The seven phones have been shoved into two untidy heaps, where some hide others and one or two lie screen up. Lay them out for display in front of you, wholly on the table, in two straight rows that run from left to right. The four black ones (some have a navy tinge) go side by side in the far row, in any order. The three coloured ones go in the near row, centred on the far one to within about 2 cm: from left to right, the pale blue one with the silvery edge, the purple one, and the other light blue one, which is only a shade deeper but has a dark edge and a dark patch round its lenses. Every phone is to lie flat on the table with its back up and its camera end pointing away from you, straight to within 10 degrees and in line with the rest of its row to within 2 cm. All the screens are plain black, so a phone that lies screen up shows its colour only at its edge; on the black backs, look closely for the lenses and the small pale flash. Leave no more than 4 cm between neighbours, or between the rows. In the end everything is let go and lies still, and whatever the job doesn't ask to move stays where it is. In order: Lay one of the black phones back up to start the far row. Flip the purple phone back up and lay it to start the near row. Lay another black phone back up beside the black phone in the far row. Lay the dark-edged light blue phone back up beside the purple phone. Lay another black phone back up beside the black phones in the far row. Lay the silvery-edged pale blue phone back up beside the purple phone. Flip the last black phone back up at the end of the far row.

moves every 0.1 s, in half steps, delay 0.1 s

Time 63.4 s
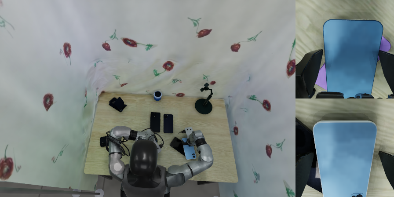C561 R577804327500600508599499511082e581735291 L515797317508598483414498449070e468736322

L539500501504542498490
L538500503504540498490e537510497
L536500503504538498490e534510495
L536498503504534498490
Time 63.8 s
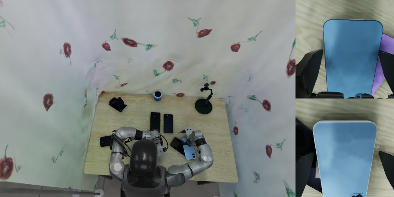C561 R577804327500600508599499511082e581735291 L522799316504598481404498471070e475737322

L534496502504532498490
L529498502503530499490
L528500503503530499490
L526500504504528500490
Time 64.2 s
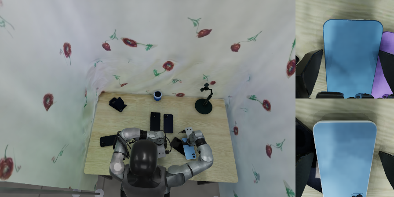C561 R577804327500600508599499511082e581735291 L527800315501598480401499489070e481739321

L523502505504526498490
L518504504504522498490
L516506505503516499490
L511510502503510499490
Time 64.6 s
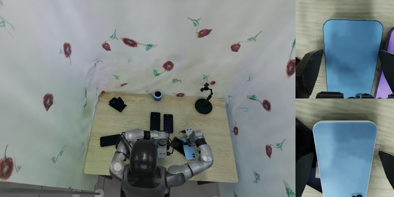C561 R577804327500600508599499511082e581735291 L530801315499598481400500503070e485740319

L505506503
L502506504
L505508503
L505512503
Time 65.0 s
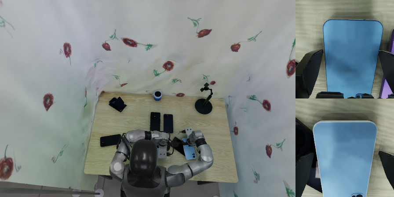C561 R577804327500600508599499511082e581735291 L530803315498598481400499504070e487741319

L505512503
L503506502
hold
hold
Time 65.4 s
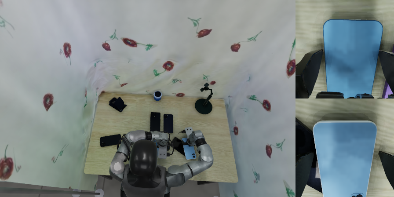C561 R577804327500600508599499511082e581735291 L530805315499598482400499505070e487742318

hold
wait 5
L502498501500500500514
L502498501500500500512
L499498502500500500510
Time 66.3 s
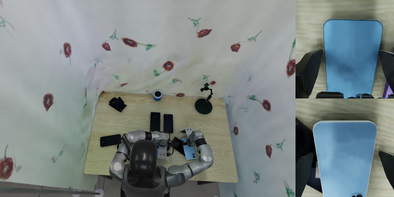C561 R577804327500600508599499511082e581735291 L531805315499598482400500505080e487742318

hold
hold
hold
hold
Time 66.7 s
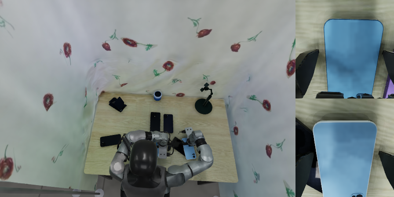C561 R577804327500600508599499511082e581735291 L531805315499598483400500505081e487742318

L500478500
L498456499
L470456503502494501500
L443468505502488501500
L441480504502486501500
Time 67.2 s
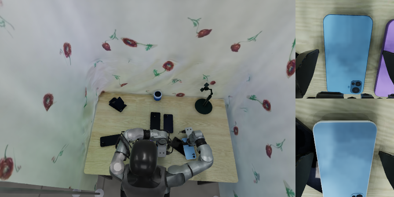C561 R577804327500600508599499511082e581735291 L525798318499599484400499500081e481737321

L441488501503484499500
L436492505506480499500
L426496509506476501500
L428498507506474501500
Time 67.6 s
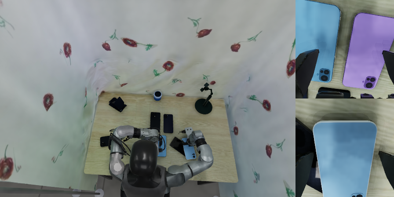C561 R577804327500600508599499511082e581735291 L513796319501599486401499487081e468734322

L425498510509470501500
L441498508508476502500
L441500508508474502500
L434502511510468504500
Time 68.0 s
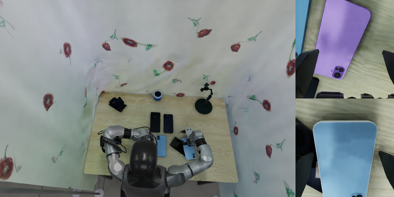C561 R577804327500600508599499511082e581735291 L501795321502600490405499470081e456731320

L424502517511458505500
L428504510510460506500
L431504509510458506500e451506472
L434506508509458508500e456508473
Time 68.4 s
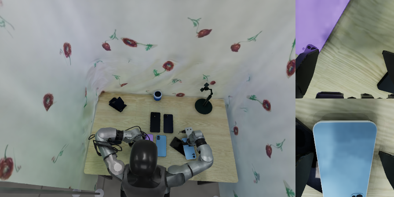C561 R577804327500600508599499511082e581735291 L488795324500600497416498445081e447729316

L441504513510460506500
L443500516510460506500
L443502512509458508500
L445504509506458509500
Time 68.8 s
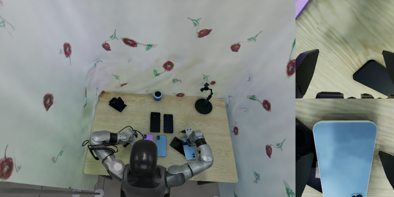C561 R577804327500600508599499511082e581735291 L477795327495600503433499426081e441730312

L448506508505458510500
L448506508505458510500
L451506507505460510500
L451506507504460509500
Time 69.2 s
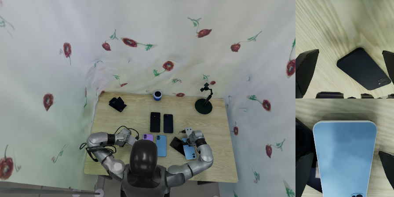C561 R577804327500600508599499511082e581735291 L468795329489599504454498411081e438730310

L456506506504464509500
L458506507504464509500
L461504506504466509500
L461504506502466508500
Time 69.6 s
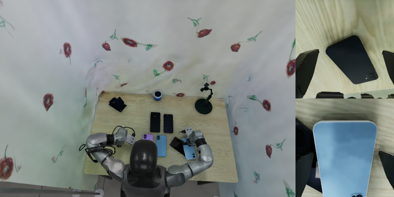C561 R577804327500600508599499511082e581735291 L462796330483598503473498404081e437730309

L463504507502468508500
L464504506502470508500
L466506505502472508500
L469506504500472507500
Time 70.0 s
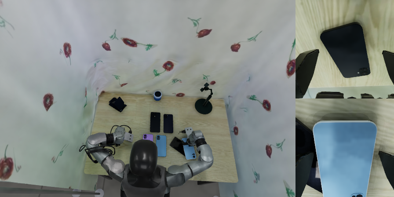C561 R577804327500600508599499511082e581735291 L457796331479598501489498401081e437731309

L471506505500474507500
L474506505500476507500
L475506503500478507500
L476506501499478506500
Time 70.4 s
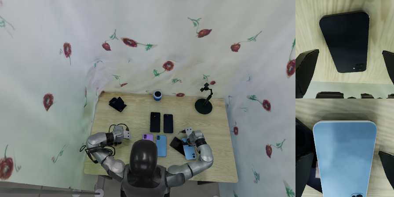C561 R577804327500600508599499511082e581735291 L453797332475597497505498400081e437732309

L483504501500486504500
L486506501500488504500
L486508501500488504500
L487512499500490504500
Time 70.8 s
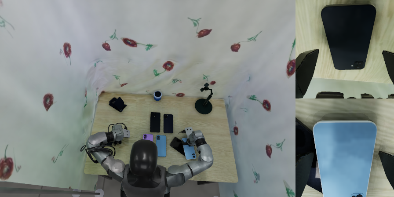C561 R577804327500600508599499511082e581735291 L450797332474596494513498401081e438733309

L491516499501494503500
L496512500
L494506501
L494502501
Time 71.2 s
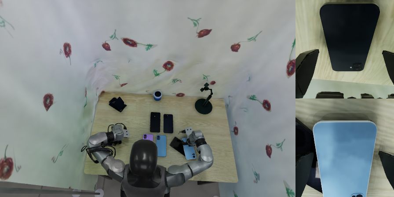C561 R577804327500600508599499511082e581735291 L450799332473596494516498401081e438734309

L496504500
L496504500
L496502500
hold
hold
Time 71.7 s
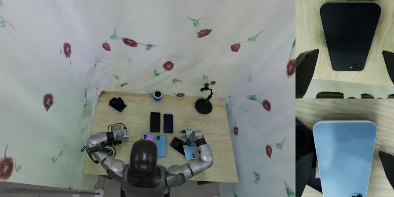C561 R577804327500600508599499511082e581735291 L450799332473596494516498401081e438734309

L497504501499498502500
L497508501499496502500
L497512501
L499516502
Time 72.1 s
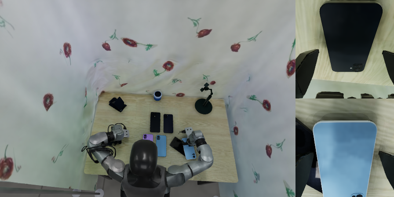C561 R577804327500600508599499511082e581735291 L449800332472596493517498401081e438735310

L501516503
L501516503
L501510503
L502510501
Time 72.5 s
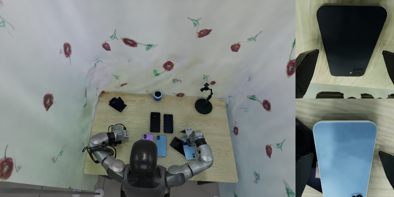C561 R577804327500600508599499511082e581735291 L449803332472596493518498402081e439737310

L502512501
L502514501
L501514503
L501508503
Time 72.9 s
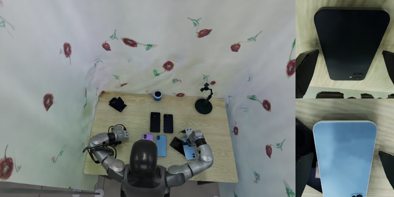C561 R577804327500600508599499511082e581735291 L449805332472596493518498402081e439738310

hold
hold
hold
L502500501503500499460
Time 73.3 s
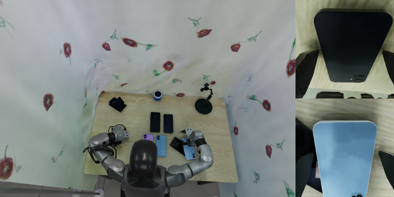C561 R577804327500600508599499511082e581735291 L449806332472596493518498402081e439739310

L502500501503500499460
L501500498500500500460
L501500498500500500460
L501500498500500500460
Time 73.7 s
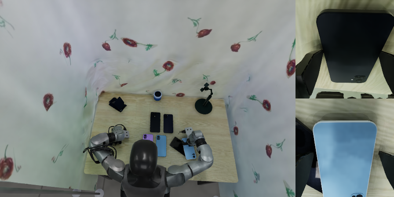C561 R577804327500600508599499511082e581735291 L449806332472596494518499402069e439739310

hold
hold
L501478498
L503456499
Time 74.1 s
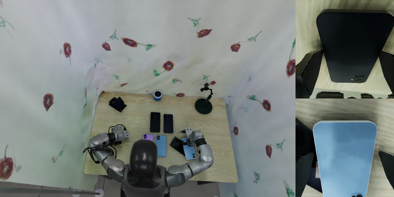C561 R577804327500600508599499511082e581735291 L449805332472596494518499402069e439738310

L523450516500510500490
L546462528497520501490
L539480524499518502490
L539488529501522503490
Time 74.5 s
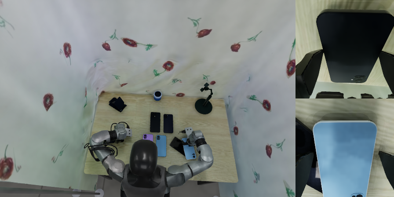C561 R577804327500600508599499511082e581735291 L456798336473596496508498400069e443734313

L546490536501530503490
L559490546502542501490
L548492544503542502490
L544494539503542502490
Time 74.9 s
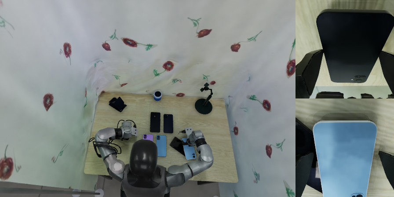C561 R577804327500600508599499511082e581735291 L464797340472596500489497401069e448733317

L544494539504544500490
L541494537503544499490
L539494536503544499490
L537494535503544502490
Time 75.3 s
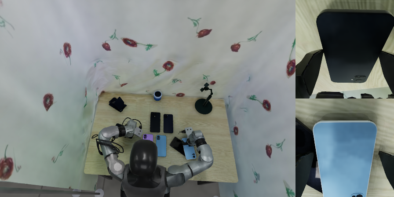C561 R577804327500600508599499511082e581735291 L472797345474596508463497407069e453732319

L537494535503546502490
L536494534504544500490
L534494533504544500490
L534494533504546500490
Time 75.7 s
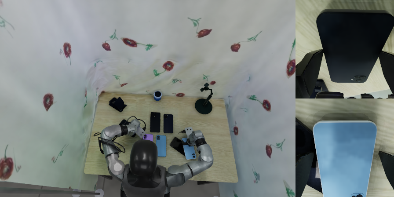C561 R577804327500600508599499511082e581735291 L479798349477596513440497420069e456732320

L534494533504546500490
L532494532504546500490
L531494531504546500490
L531494531504546500490
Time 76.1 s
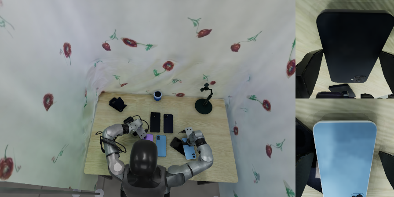C561 R577804327500600508599499511082e581735291 L485799353483597519418497443069e458732321

L529494529504544500490
L529494529504544500490
L526494530504544500490
L525494527506542499490
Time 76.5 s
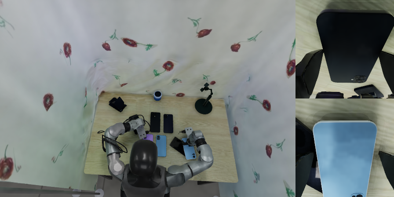C561 R577804327500600508599499511082e581735291 L490800355489597523407498464069e461732322

L524494526504540500490
L521494527504538500490
L519494526504536500490
L513496525504532500490
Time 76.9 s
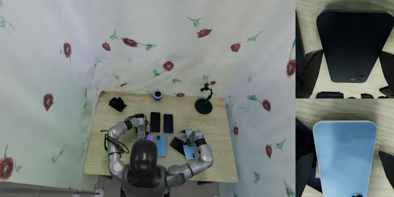C561 R577804327500600508599499511082e581735291 L495801358497597524400499491069e465733322

L512498522504528500490
L506502520504518500490
L501504517504510500490
L498502515
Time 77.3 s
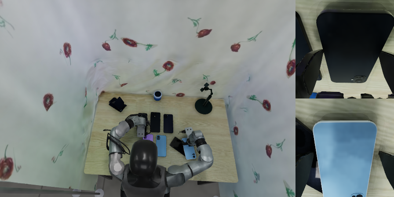C561 R577804327500600508599499511082e581735291 L497803360502597525400500505069e468734323

L497502512
L498504511
L498506511
L497506512
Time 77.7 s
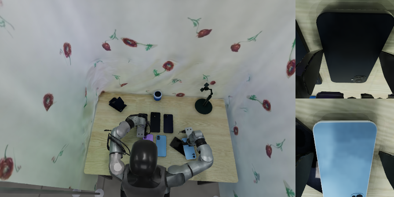C561 R577804327500600508599499511082e581735291 L497805360502597525400500506069e469735323

L495502511
L498500508
L497498505
L497498505
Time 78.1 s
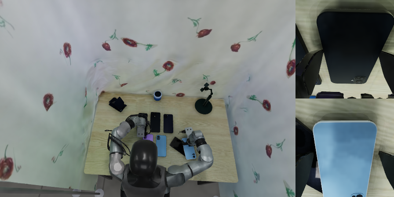C561 R577804327500600508599499511082e581735291 L497805361502597526400500506069e469736323

L497498505
L497498505
L497498505
L498496503
L501496503
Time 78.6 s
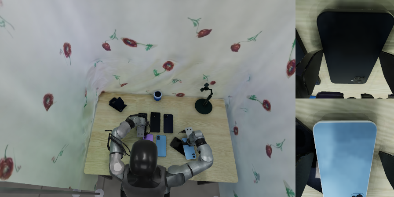C561 R577804327500600508599499511082e581735291 L497806361501597526400500506069e469736323

L501496503
L501498503
L501498503
L501498503
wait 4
R499502497500500500460 L501498503502500501514
R499502497499500502460 L500498500502500501513
R507500500499500497460 L500498500500500500511
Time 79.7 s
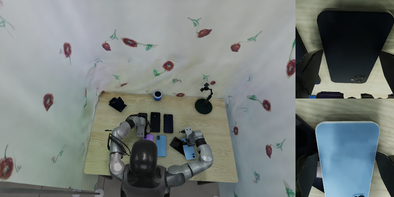C561 R576804327499600508599500512070e581735291 L497805362501596528400500505080e469736323

R508502498499502497460 L499504494
R506502499499500497460 L498504496
R506500499 L499504497
R506500499 L499504497
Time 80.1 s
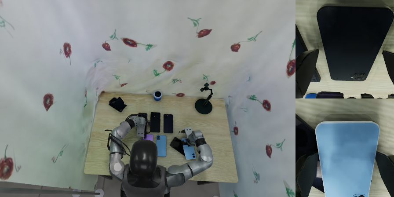C561 R576804327499600508599501512070e581735291 L497805362501596527400500505081e469735323

R506500499 L499490497
R506500499 L499474497
R504478498 L493458496
R501456498499498497490 L487452494
R472452497500482500490 L471460489
